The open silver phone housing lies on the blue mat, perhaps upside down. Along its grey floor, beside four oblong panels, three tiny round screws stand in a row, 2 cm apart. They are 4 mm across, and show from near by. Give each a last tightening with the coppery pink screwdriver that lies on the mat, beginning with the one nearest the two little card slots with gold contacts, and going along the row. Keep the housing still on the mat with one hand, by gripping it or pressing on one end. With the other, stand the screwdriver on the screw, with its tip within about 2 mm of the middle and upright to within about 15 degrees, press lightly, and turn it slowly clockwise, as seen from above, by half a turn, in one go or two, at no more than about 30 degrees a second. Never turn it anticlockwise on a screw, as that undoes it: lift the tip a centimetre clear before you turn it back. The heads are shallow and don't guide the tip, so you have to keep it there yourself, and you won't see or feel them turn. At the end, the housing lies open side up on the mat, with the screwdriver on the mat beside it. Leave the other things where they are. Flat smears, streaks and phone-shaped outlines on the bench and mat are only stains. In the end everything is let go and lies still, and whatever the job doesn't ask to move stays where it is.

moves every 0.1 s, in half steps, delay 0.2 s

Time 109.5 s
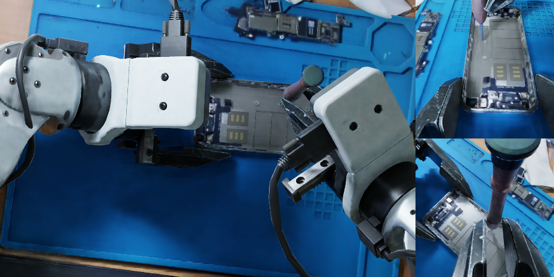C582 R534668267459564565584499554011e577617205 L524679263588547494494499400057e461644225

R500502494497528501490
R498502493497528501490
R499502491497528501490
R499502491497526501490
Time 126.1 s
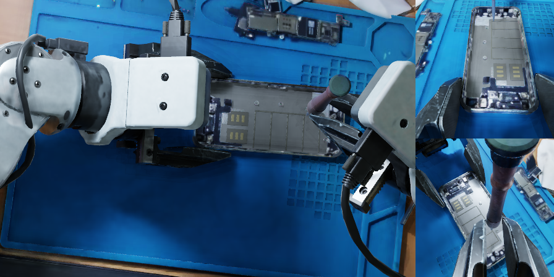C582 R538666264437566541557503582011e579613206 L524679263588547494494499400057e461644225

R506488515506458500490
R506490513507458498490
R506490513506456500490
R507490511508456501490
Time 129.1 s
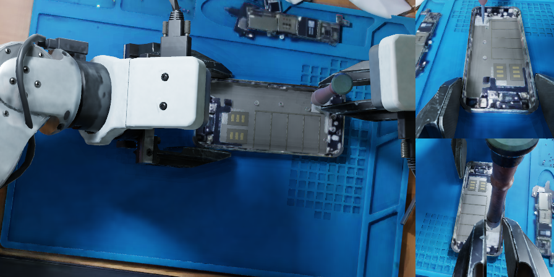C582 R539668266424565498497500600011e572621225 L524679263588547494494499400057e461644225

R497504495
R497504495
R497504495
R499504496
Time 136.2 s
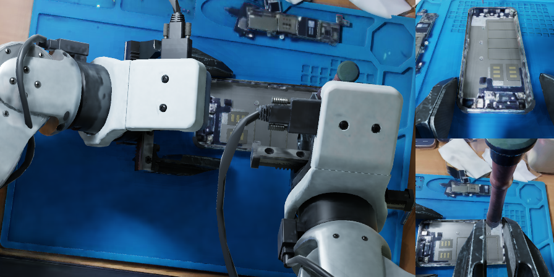C582 R538662266509566575599491496011e565633200 L524678262588547493493498400064e460644225

R492502518499466477490 L449448508503500499513
R497500514501478484490 L461452510506500496507
R497498514503482486490 L465444511507502492506
R497496516503480486490 L454444510507502492505
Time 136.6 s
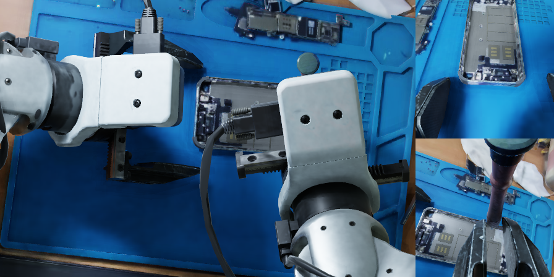C582 R536663267503567575596479516011e568630205 L517677262585552493495495400077e457644224

R498496518503478484490 L439440511507502492500
R499496516502478482490 L437442510507502492500
R496496518502476482490 L435444512509502492500
R496496518502476482490 L435446512509502492500
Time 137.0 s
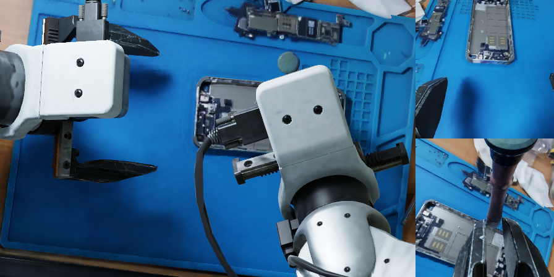C582 R534665268498568573590470530011e570628209 L506670263586551493495495400081e449643222

R496496518502476482490 L432448513509502492500e445472500
R496496518502474482490 L428450512509502492500e442466502
R501494517501478484490 L444456509509502492500
R498496518502476482490 L478464509510502491500
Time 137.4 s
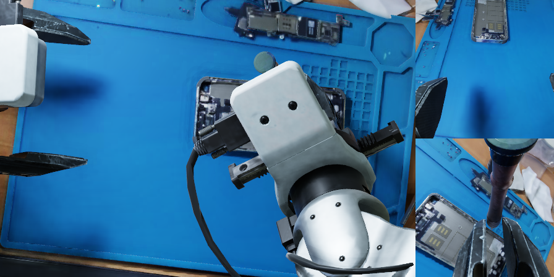C582 R533665269493569572582463544011e571626214 L494665264586551493496494400081e443640222

R495496520501472477490 L494474511509502492500
R495496521501468473490 L499482510508502494500e481482506
R495498520499466472490 L499482510510502495500e478480507
R495498520499466472490 L501480509510502495500
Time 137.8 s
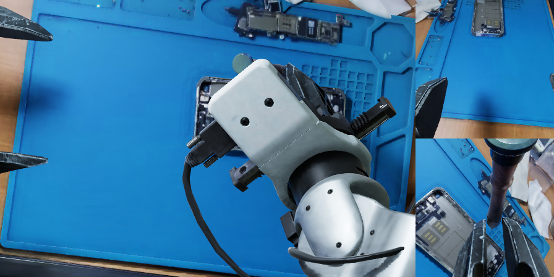C582 R531666271489572568565454560011e572623220 L489663264587549492494494400081e438637222

R496498518499468472490 L506478508511500493500
R494500517498468474490 L499484510510500497500
R494500517499468472490 L499488508507500498500
R494498519499468472490 L499496504e485484506
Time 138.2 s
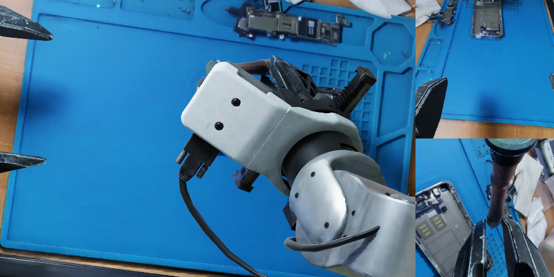C582 R529667271486577563545448573011e571619227 L489661264587548493494496400081e436635222

R492500516497468472490 Le485484506
R490500516497470472490
R490500516499470472490
R490500518499470470490
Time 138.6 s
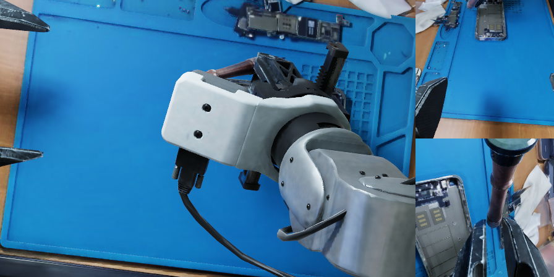C582 R527668272487582556519447582011e569615235 L489660265588548494493499400081e434634223

R488498517499470470490
R486498516499470470490
R489500515499470470490
R488498517499470470490 Le490488505
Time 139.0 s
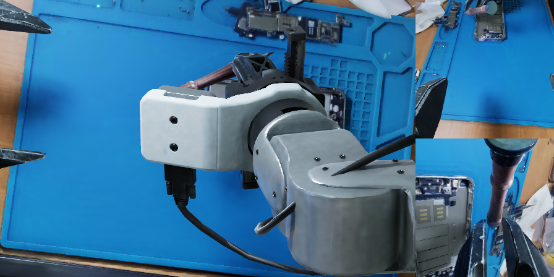C582 R524670272492587549489450586011e562611244 L489660265588548494494498400081e434633223

R488498517500472468490 Le490488505
R486498516500472468490
R485498514502472469490
R484494516502472469490
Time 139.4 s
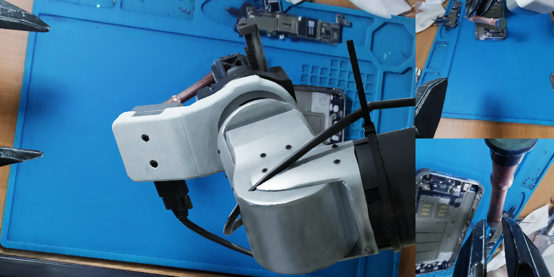C582 R522671271498589545466457584011e555607250 L489660265587548494493499400081e433632223

R482494515502472469490
R482492515504474470490
R481494513504474470490
R481492513505474468490e421472509
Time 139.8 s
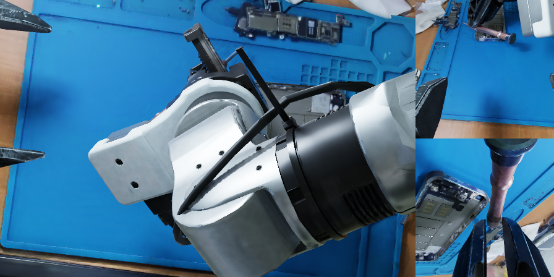C582 R519672270508590543443469576011e543604255 L489660265588548494494499400081e433632223

R478490514506474468490
R481492506505476468490
R480494504505478468490
R475490506505478466490
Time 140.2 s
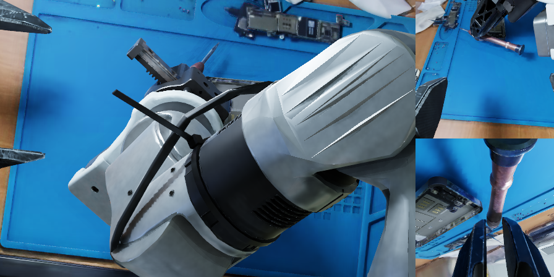C582 R515673269517588545424482563011e529601256 L489660265588548494494498400081e433632223

R474488508506480468490
R482488511507486479490 Le494492504
R491498514505496491490 Le494490504
R494504517
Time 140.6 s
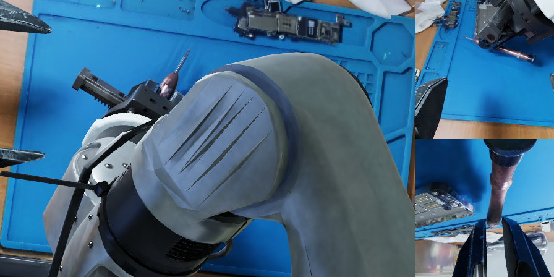C582 R510673267526583549413498549011e516600254 L489660265588548494494499400081e433632223

R494506517506502502490
R493506515
R490504516505500504490
R490504518505500504490
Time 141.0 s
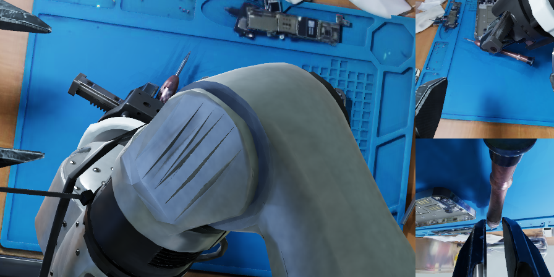C582 R511675267529582549413502549011e514601252 L489660265587548494493499400081e432631224

R488502517505500504490
R489500515505500504490
R489496515505500504490
R489494515505498504490
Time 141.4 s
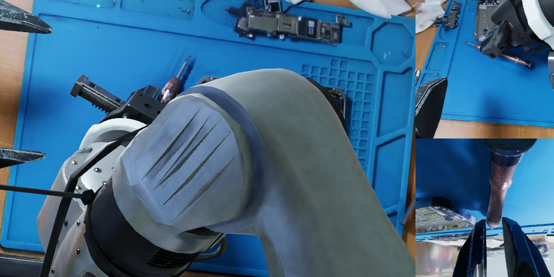C582 R511677267529582549413502549011e514603252 L489660265588548494494499400081e432631224

R489492515506498502490
R489492513
R490492516
R493492515
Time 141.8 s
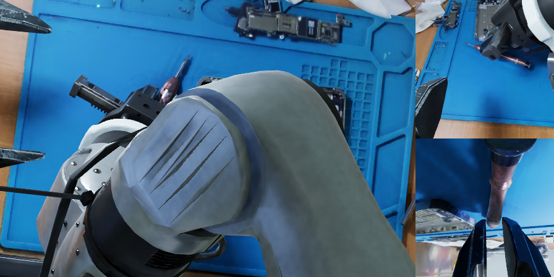C582 R510677267529582550412502548011e514603252 L489660265588548494494499400081e432631224

R495494509
R498496506
hold
hold
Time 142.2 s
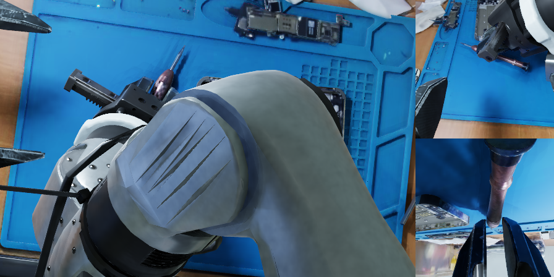C582 R510676269528581551412500548011e514603252 L489660265588548494494499400081e432631224

hold
hold
hold
R498500499499500502521
R500500500499500502521
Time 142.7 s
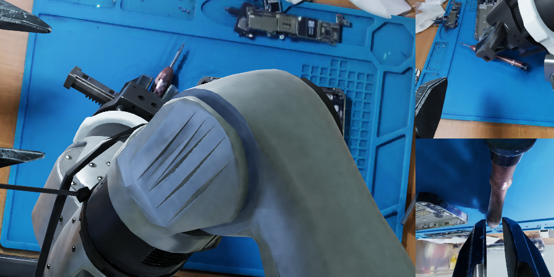C582 R510676269528581551412500548011e514603252 L489660265588548494494499400081e432631224

R501500498500500500515
hold
hold
hold
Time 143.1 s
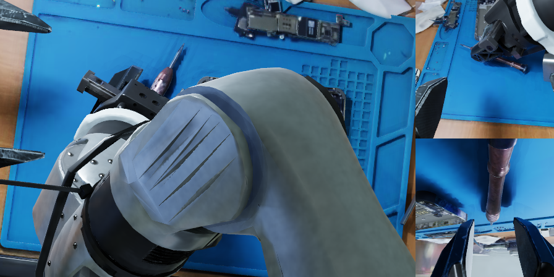C582 R510676269528581552413499549031e514602252 L489660265588548494494499400081e432631224

hold
R501486498
R501472498
R501452498498502499510
R503440497498502499510
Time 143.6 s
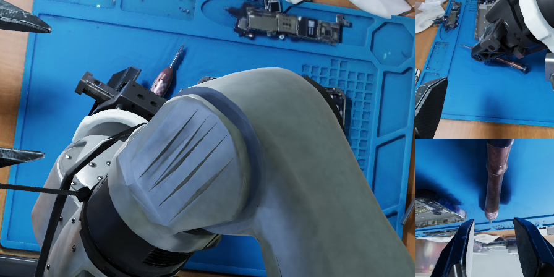C582 R509674269527581552412499547031e514601252 L489660265588548494494499400081e432631224

R504440495498502499514
R503446491496502499509
R503468492496502499505
R502486494
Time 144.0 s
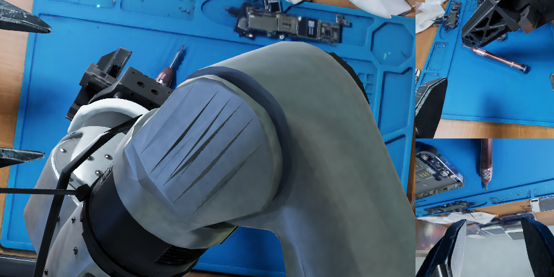C582 R509664270527580553412498547046e514593253 L489660265588548494494499400081e432631224

R504500495
R503500499
R504498499
hold
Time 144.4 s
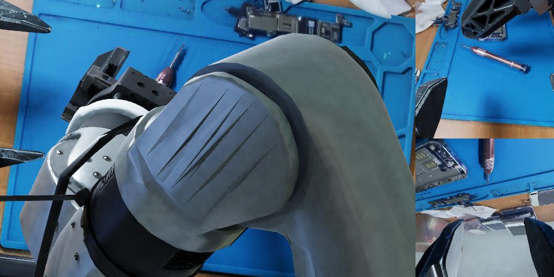C582 R509661269527581552412499547049e515589253 L489660265588548494494499400081e432631224

hold
hold
hold
hold
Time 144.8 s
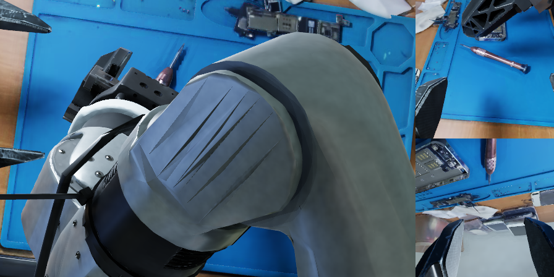C582 R509661269528581551412500548049e515589253 L489660265588548494494499400081e432631224

hold
hold
hold
hold
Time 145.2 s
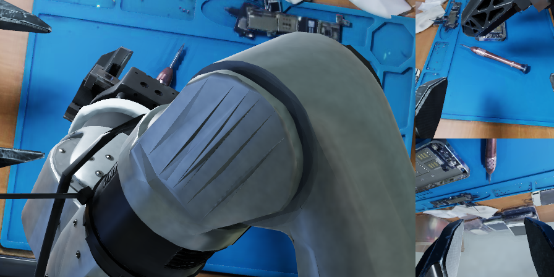C582 R509661269528581551412500548049e515589253 L489660265588548494494499400081e432631224

hold
hold
hold
hold
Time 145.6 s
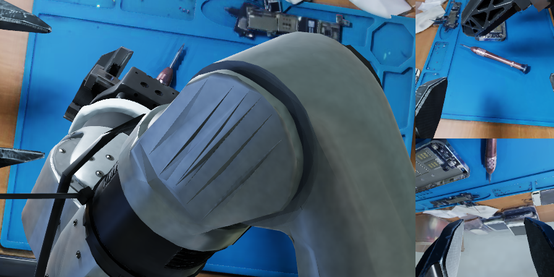C582 R509661269528581552412500548049e515589253 L489660265588548494494499400081e432631224

hold
hold
hold
hold
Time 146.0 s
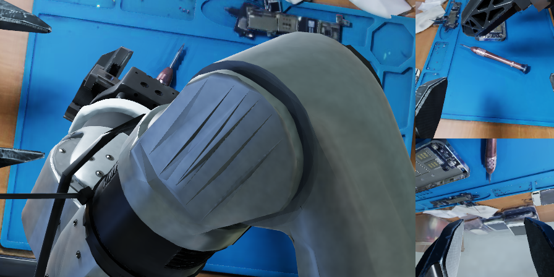C582 R509661269528581552412500548049e515589253 L489660265588548494494499400081e432631224

done
